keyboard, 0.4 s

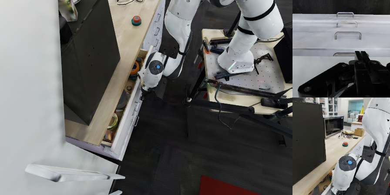R -20 921 472, -19 98 5, -28 0 -96, 0. Camera 798, 0 89 45, 100 0 0

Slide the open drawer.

> a31 w10
